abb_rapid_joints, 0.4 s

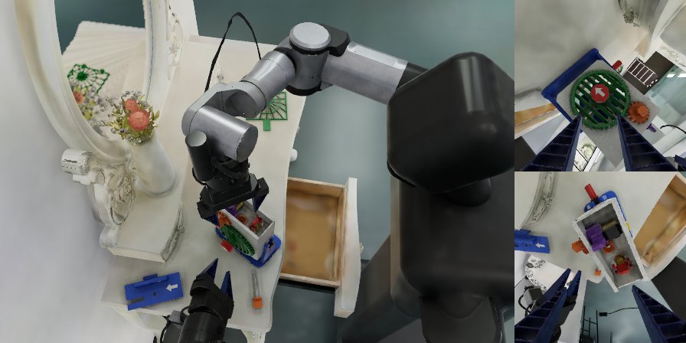R joints -94 -41 61 -84 -96 94 35, 380 -34 257, -4 6 -100, -86 -52 1, 87. L joints -70 53 -96 -63 2 -54 -94, 409 54 126, 3 -89 -45, 60 -35 72, 47. Camera 280 334 1124, 7 -49 -87, -99 -14 0
T_ROB_R: MoveAbsJ [-94.4,-40.7,61.1,-84.2,-96.3,94.1,35.1], vmax, fine, tool0;
T_ROB_R: g_MoveTo 86.7;
T_ROB_L: MoveAbsJ [-70.3,53.1,-96.3,-62.8,2.0,-54.2,-93.9], vmax, fine, tool0;
T_ROB_L: g_MoveTo 47.0;

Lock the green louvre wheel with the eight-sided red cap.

T_ROB_R: MoveAbsJ [-95.9,-41.9,64.3,-86.8,-96.3,94.6,20.9], vmax, fine, tool0;
T_ROB_R: g_MoveTo 87.1;
T_ROB_L: MoveAbsJ [-70.5,53.3,-96.4,-62.8,1.9,-54.3,-94.0], vmax, fine, tool0;
T_ROB_L: g_MoveTo 47.5;
